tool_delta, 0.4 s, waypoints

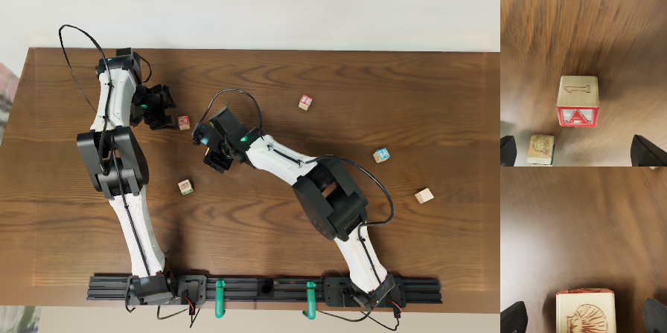R -112 870 353, -52 82 22, 39 1 92, 70. L -225 830 451, 42 91 5, -16 3 99, 69. Camera 896, 0 94 33, 100 0 0

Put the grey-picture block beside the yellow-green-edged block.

R499500501500500501452 L500500500500500500501
